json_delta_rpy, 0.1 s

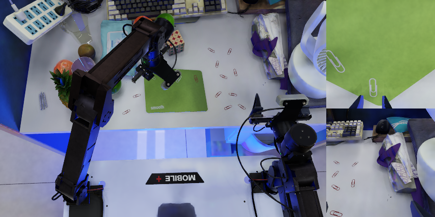R 238 -300 121, 97 0 -24, 0 -100 -2, 88. L 381 59 30, -1 1 -100, -70 71 2, 21. Camera -31 36 871, 32 -1 -95, -6 -100 -1

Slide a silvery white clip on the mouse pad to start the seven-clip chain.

{"left": {"position": {"x": -0.1, "y": -0.1, "z": -4.0}, "grip": 0.23}}
